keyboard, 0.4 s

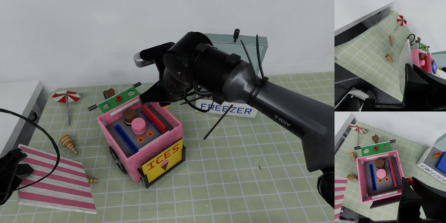R -19 389 384, -22 86 45, 91 1 42, 19. L -296 381 188, 3 72 69, 68 -53 51, 5. Camera 606, -3 75 66, 100 5 0

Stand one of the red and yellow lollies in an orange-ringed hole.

R> a30 f18 s25 q1 x3 L> x5
